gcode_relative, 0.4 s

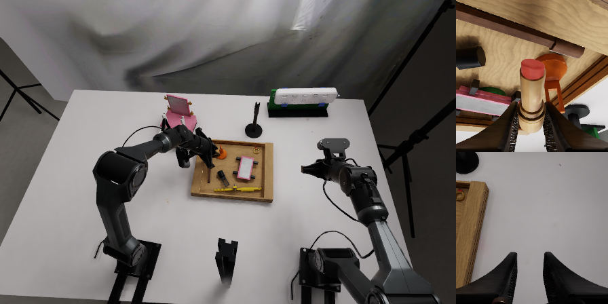R 269 -281 214, 58 5 -81, 6 -100 -2, 22. L 372 66 89, 24 -50 -84, 93 36 5, 21. Camera -119 -6 930, 51 2 -86, 5 -100 0

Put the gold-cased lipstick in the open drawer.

T1 G91 G1 X0.0 Y0.0 Z0.0 A0.0 B0.0 C0.0 S22.5
T2 G91 G1 X21.3 Y39.9 Z4.3 A2.8 B-1.9 C-3.5 S0.0
